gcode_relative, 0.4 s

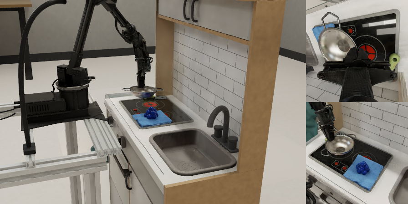R 259 139 132, -7 -41 -91, 15 90 -42, 6. Camera -100 -1027 513, 31 89 -34, 95 -33 1

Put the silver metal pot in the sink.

G91 G1 X8.0 Y-45.6 Z13.2 A0.1 B0.2 C-1.9 S0.0
